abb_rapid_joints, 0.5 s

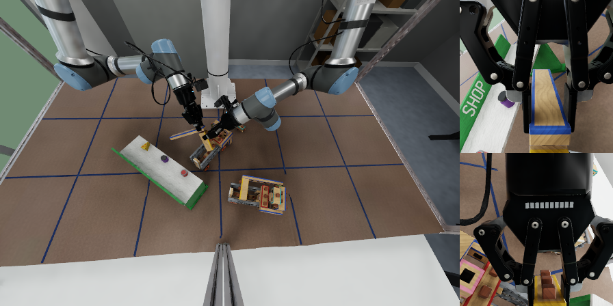R joints 27 -63 118 -72 79 -8, 481 -86 279, 60 33 -73, 80 -29 53, 32. L joints -39 -135 -79 -154 -120 31, 509 -61 250, 12 -78 -62, -80 29 -52, 32. Camera 857 1 809, -41 7 -91, 6 100 5
T_ROB_R: MoveAbsJ [27.3,-62.9,118.0,-72.3,78.6,-8.1], vmax, fine, tool0;
T_ROB_R: g_MoveTo 31.5;
T_ROB_L: MoveAbsJ [-38.8,-135.3,-79.5,-154.0,-120.1,31.3], vmax, fine, tool0;
T_ROB_L: g_MoveTo 31.9;

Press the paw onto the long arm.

T_ROB_R: MoveAbsJ [27.5,-62.7,116.9,-71.4,78.7,-8.2], vmax, fine, tool0;
T_ROB_R: g_MoveTo 0.5;
T_ROB_L: g_MoveTo 0.0;
